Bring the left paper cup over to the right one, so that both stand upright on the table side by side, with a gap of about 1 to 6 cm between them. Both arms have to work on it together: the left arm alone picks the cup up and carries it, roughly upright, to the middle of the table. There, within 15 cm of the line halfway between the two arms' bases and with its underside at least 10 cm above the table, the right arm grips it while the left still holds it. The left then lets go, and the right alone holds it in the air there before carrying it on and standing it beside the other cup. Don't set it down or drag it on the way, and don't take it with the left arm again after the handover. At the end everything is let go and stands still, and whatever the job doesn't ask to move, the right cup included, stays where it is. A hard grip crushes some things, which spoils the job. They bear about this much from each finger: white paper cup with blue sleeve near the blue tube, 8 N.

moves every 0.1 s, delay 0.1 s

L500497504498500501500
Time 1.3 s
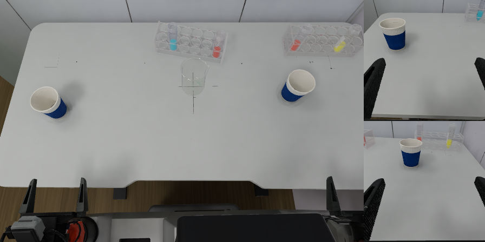C569 R595639269500498600600493500101 L431641269497499600600500503101

L501495507496500502500
L500493517491499504500
L498489524488498505500
L493492532486498503500
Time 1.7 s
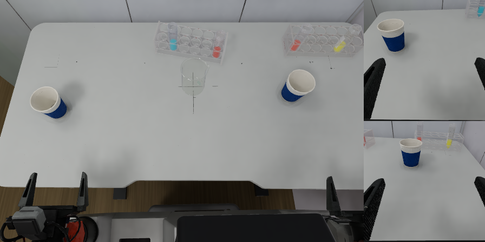C569 R595639269500498600600493500101 L431638273498505600600504502101

L488495535486497502500
L490500531487499502500
L480502530490496500487
L482505532491499500487
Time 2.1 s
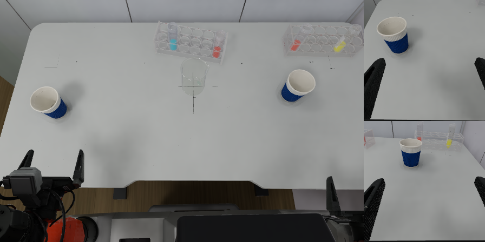C569 R595639269500498600600493500101 L428636285497521598600508501098

L478507529490497499492
L480510527491499498500
L476511527493499498500
L477514524493499497500
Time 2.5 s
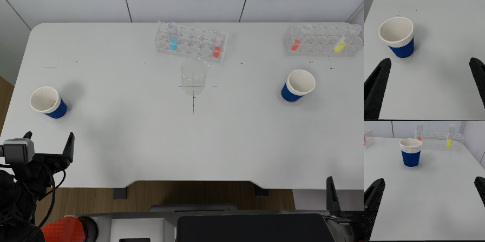C569 R595639269500498600600493500101 L421639296497531595600507500088

L477516521494498497500
L478515518495499498500
L480515515495499497500
L483511512496499497500
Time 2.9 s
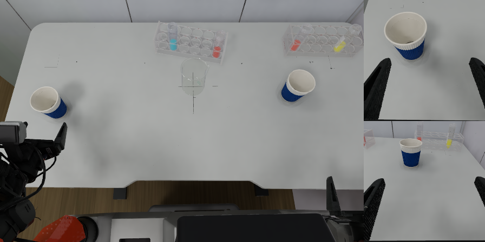C569 R595639269500498600600493500101 L414644303498538592600504500088

L488507508
L490505506
L491506505499499499500
L491507504
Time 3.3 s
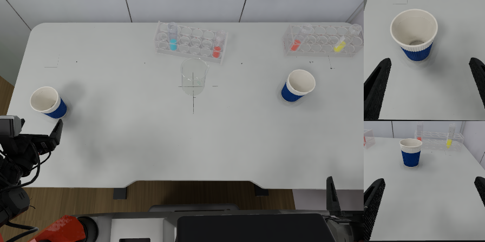C569 R595639269500498600600493500101 L410647306499540592600502500088

L492506504
L492505504499500499500
L493505503
L492505504
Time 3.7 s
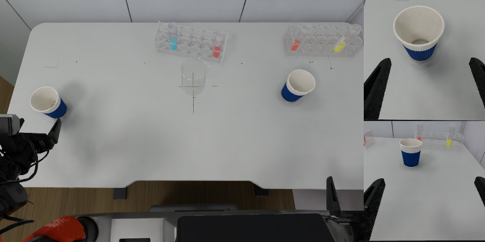C569 R595639269500498600600493500101 L408649307500541591600501500088

L493503503499499499500
L496502501
L497500501
L498500501
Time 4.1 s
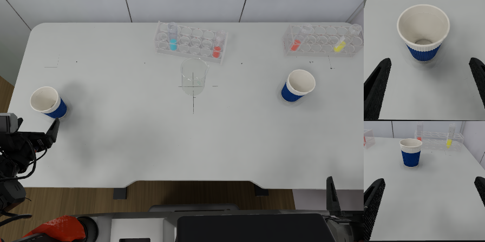C569 R595639269500498600600493500101 L406650308499542591600500501088

L498500501
L498500501
hold
hold
hold
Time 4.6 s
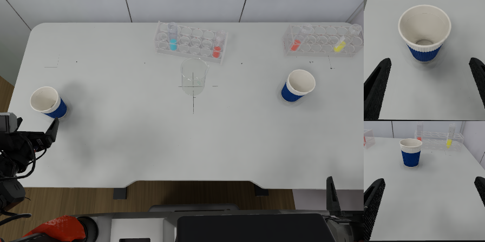C569 R595639269500498600600493500101 L406650308499542591600500501088

hold
L499506514
L498512527
L501515528
L503516528499502500495
L502515532500501500495
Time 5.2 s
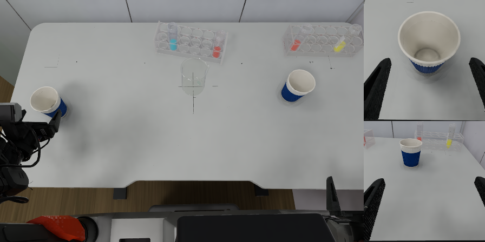C569 R595639269500498600600493500101 L405654317499542591600500501087

L502514528
L503509517499501500490
L502504508500501501490
L501500504501500501489
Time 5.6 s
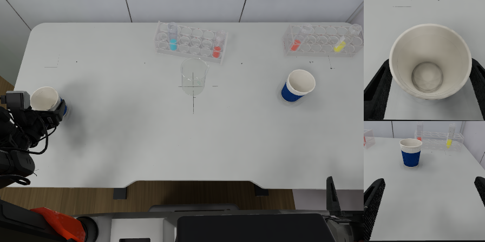C569 R595639269500498600600493500101 L405658326499542591600500501077

L501501502500500500493
L502500501
L502500500
L502500501
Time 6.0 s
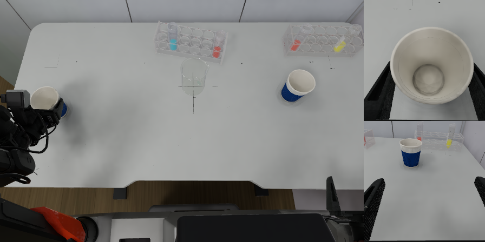C569 R595639269500498600600493500101 L404658326499542591600500501070

L502499501
L502492500
L502483500
L508467500
L514455501
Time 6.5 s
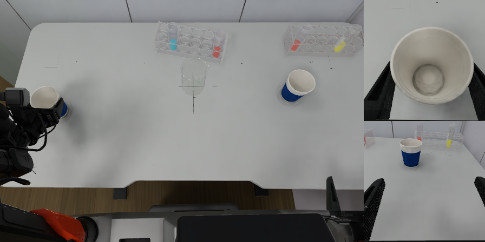C569 R595639269500498600600493500101 L406656326500544590600499501070

L521456501503501502500
L524464501503501502500
L517481500
L507491501
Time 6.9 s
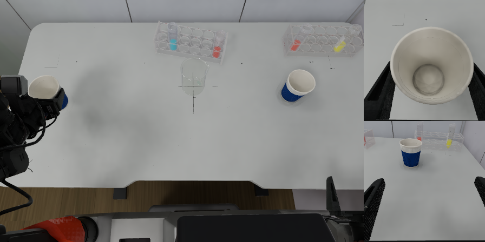C569 R595639269500498600600493500101 L413642326499543590600500501070

L501498500
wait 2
R497494502499497500500 L506494500500503500500
R494487504498495500500 L513489500500507500500
R487475510497490500500 L526479500501513500500
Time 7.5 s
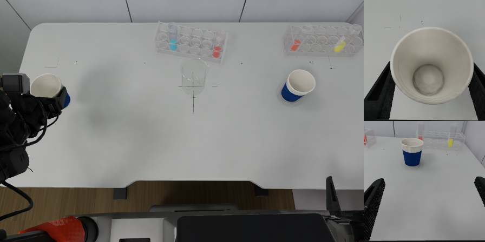C569 R595638270498499600600493502101 L415641326501543590600500498070

R482467515496487500500 L536474499501517500500
R478469519495486500500 L539476499502518500500
R478473521496487500500 L538480499502517500500
R487482517497493500500 L528488499501513501500
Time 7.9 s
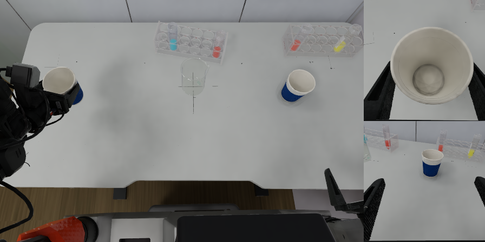C569 R587627275480504598598493520101 L428633326521543588597499477070

R485484518496492500500 L529489499501513501500
R480483520496490499500 L534489499501514500500
R481485519497491499500 L530490499501512500500
R477488519497490500500 L531492499501513500500
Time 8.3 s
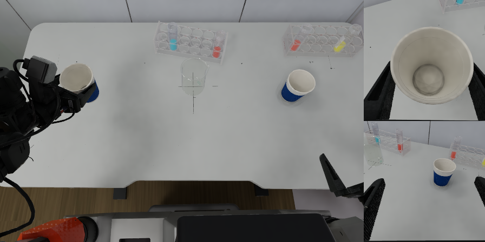C569 R581620282470509595595494531101 L440629326536543583592500460070

R476488522497491500500 L535493498500515500500
R479491519497492500500 L530495499500513500500
R478494519497492499500 L531496499500513500500
R474493521498491499500 L535496498500515500500
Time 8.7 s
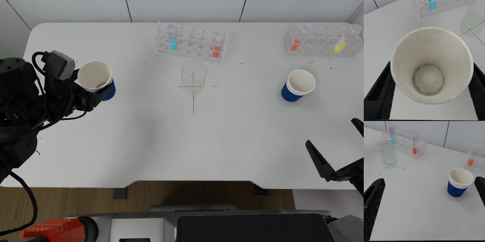C569 R573616290459512591591495542101 L452626325550542575583500444070

R476495519497492500500 L530497499500513500500
R475499518497492500500 L530498499500513500500
R472498519498491499500 L535498498500515500500
R475500517497493499500 L531498499500512500500
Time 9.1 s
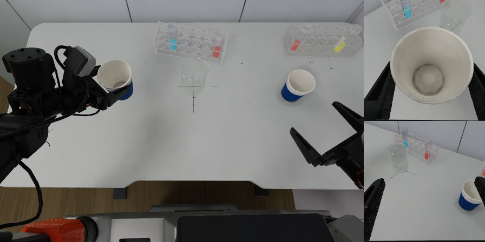C569 R563614297450515585586496551101 L464625325563542565571500430070

R474503517497493499500 L531498499500512500500
R470503518498492500500 L536498498500515500500
R474504515498493500500 L531499498500513500500
R473507514497493499482 L531500499500513500500
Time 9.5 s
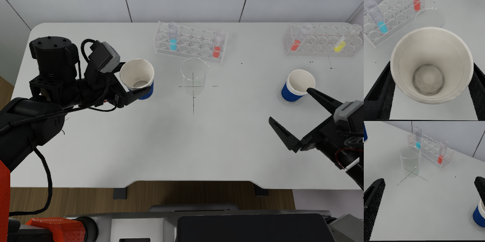C569 R553615303442518579580497559101 L477624324574542553558501418070

R470507514498492499482 L535499498500515500500
R473507513498493499490 L530499499499513500500
R473511511497494499500 L530500499499512500500
R469511511498493500500 L534499498500514500500
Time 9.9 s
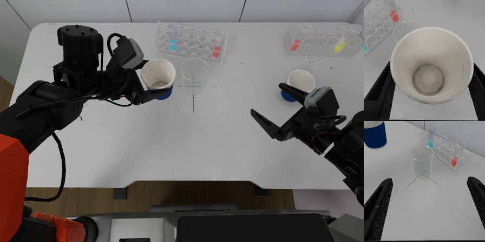C569 R543618308435522573575498566083 L489624324582543539543500410070

R473510510498494500500 L531500498500513500500
R476512508498494499500 L528501499500511500500
R477510506499494499500 L526500499500511499500
R479509505499495499500 L524500498500510499500
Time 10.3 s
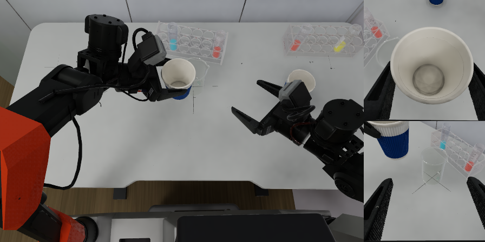C569 R533622312430523567569499572083 L500623323587542525527500404070

R482509504498496500500 L519501499500508500500
R488504503 L513501499500506500500
R490504502500498500500 L511500500500505500500
R491504501 L510500499500504500500
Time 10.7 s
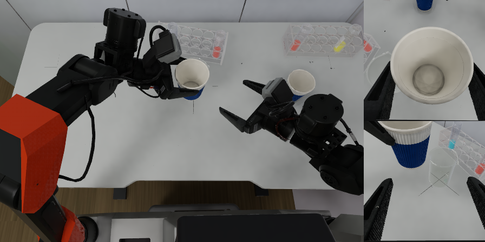C569 R527625313427525564566500575083 L507623323589542516518500402070

R491504501500498500500 L510500499500504500500
R492504502499498500500 L509500499500504500500
R492503502 L508501500500504500500
R492503501500498500500 L508501499500504500500
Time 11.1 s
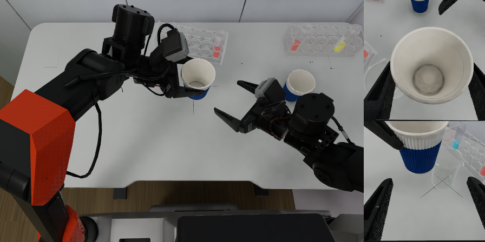C569 R525627313426526562564500576083 L510623323590543512513500401070

R493503501 L508501499500503499500
R495501501 L505500499
R497499500 L502500500
R499499500
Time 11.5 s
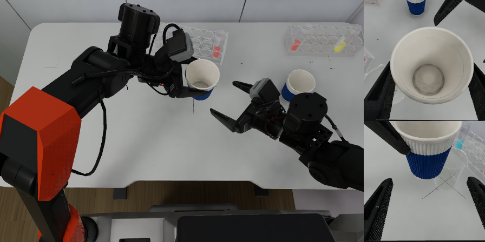C569 R523628314425526561563500577083 L512624323590542509510501401070

hold
hold
hold
hold
hold
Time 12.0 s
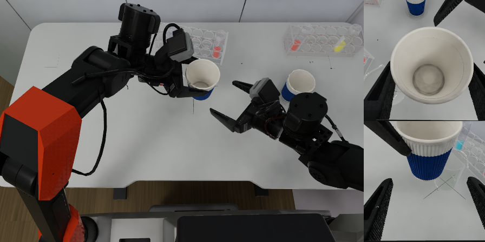C569 R523628314425526561563500577083 L512624323590542509510500400070

hold
R489503508
R481506515
R480508516
R484506513499500500493
R487503511500500500493
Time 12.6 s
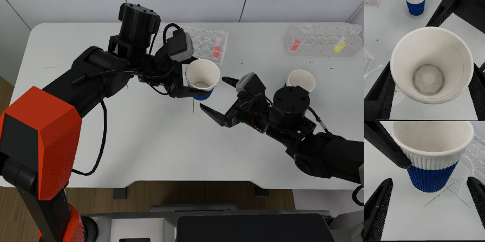C569 R516630318425526561563500578081 L513624323590542509510500400070

R489502510
R491503508
R493503506
R494502505
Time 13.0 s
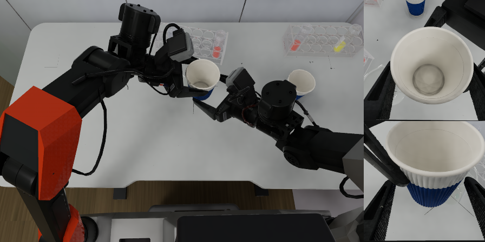C569 R512631321425526561563500578076 L513624323590542509510500400070

R494502505
R495501505
R496500504500500500490
R497500504500500500490
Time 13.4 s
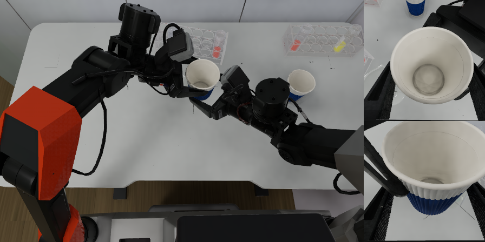C569 R510632323425526561563500578074 L513624323590542509510500400070

R498500502500500500489
R499500501500500500493
hold
hold
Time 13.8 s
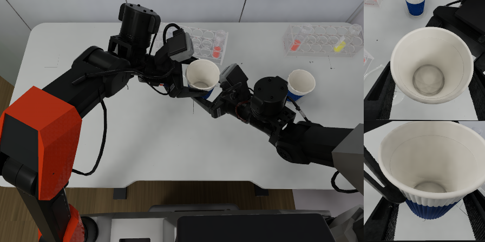C569 R510632324425525561563500578063 L513624322590542509509500400070

hold
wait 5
L500500499500500500517
L500500500500500501517
L500500499500500501511
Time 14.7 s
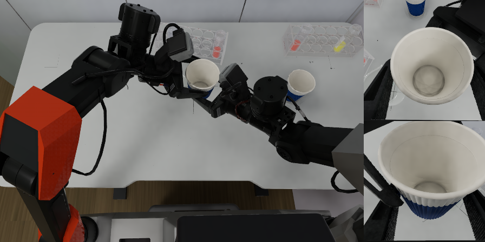C569 R510632324425525561563500578063 L513623323590542509509500400081

hold
hold
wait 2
L490493499
L480485498
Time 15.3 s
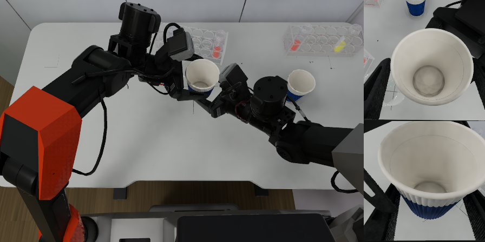C569 R510632324425525561563500578063 L512623322590543508509500400087

L465471499
L454461500
L459465501
L468472502
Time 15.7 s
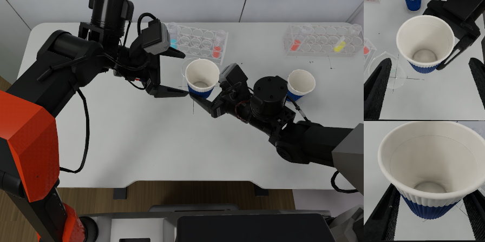C569 R510632324425525561563500578063 L500614321590544507508500400087

L483485501
L493494503
L498500502
L498500502
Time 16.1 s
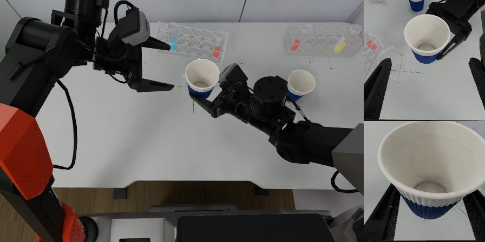C569 R510632324425525561563500578063 L494609320590543509509501400087

hold
hold
hold
hold
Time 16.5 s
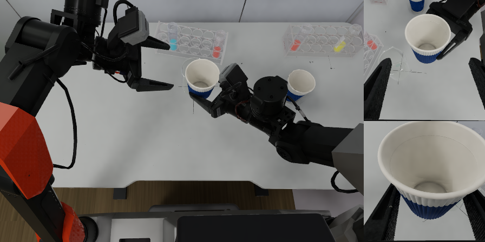C569 R510632324425525561563500578063 L493609321590543509509501400087

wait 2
R506500502500504500500
R512501504500507500500
R523502506500513500500
R532501509500517500500
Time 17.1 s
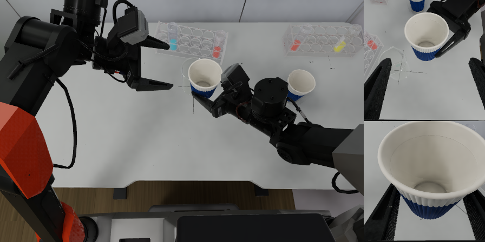C569 R513633325430526566568500573063 L493609321590543509509501400087

R534502508500518500500
R535503509500519500500
R535506509500519500500
R535507509500519500500
